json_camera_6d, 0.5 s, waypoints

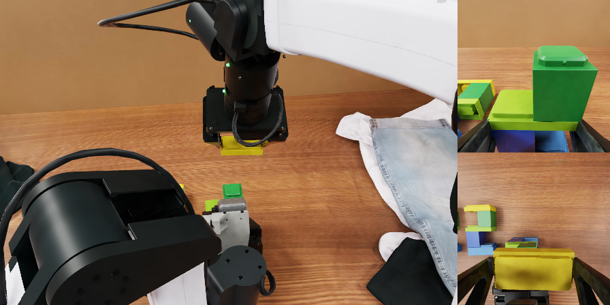R 19 -17 547, -3 47 88, 100 -1 4, 61. L -7 110 618, -8 -60 80, 100 -7 5, 61. Camera 543, -3 -75 -66
{"right": {"position": [0.019, -0.017, 0.547], "rotation": [-0.027, -0.885, 0.465, 0.999, -0.009, 0.041], "gripper": 0.061}, "left": {"position": [-0.007, 0.110, 0.618], "rotation": [-0.028, -0.798, -0.601, 0.996, -0.073, 0.051], "gripper": 0.061}}

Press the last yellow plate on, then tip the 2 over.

{"right": {"position": [-0.005, 0.038, 0.570], "rotation": [-0.082, -0.857, 0.509, 0.996, -0.060, 0.060], "gripper": 0.050}, "left": {"position": [-0.007, 0.110, 0.618], "rotation": [-0.027, -0.798, -0.602, 0.996, -0.073, 0.051], "gripper": 0.051}}
